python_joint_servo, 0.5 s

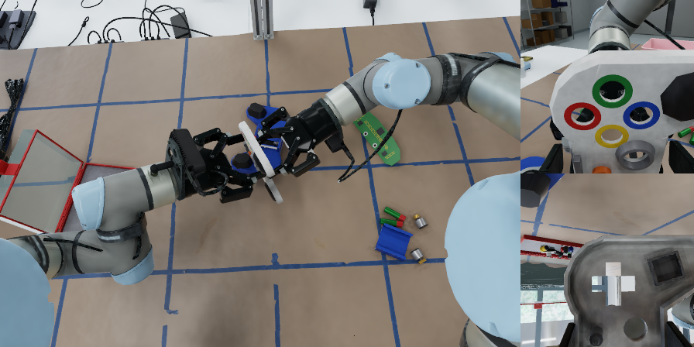R joints 93 -58 92 -74 -29 36, 499 14 169, -41 86 -31, -90 -43 1, 74. L joints -88 -115 -135 29 29 36, 497 21 205, 41 -86 -31, -90 -43 0, 88. Camera 171 -12 823, 42 4 -91, -3 -100 -6
right.servo_j([1.616, -1.016, 1.608, -1.284, -0.513, 0.622])
right.gripper.move(0.074)
left.servo_j([-1.540, -2.002, -2.350, 0.503, 0.512, 0.629])
left.gripper.move(0.088)

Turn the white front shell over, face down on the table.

right.servo_j([1.616, -1.016, 1.609, -1.285, -0.513, 0.622])
right.gripper.move(0.033)
left.servo_j([-1.474, -1.926, -2.411, 0.406, 0.462, 0.724])
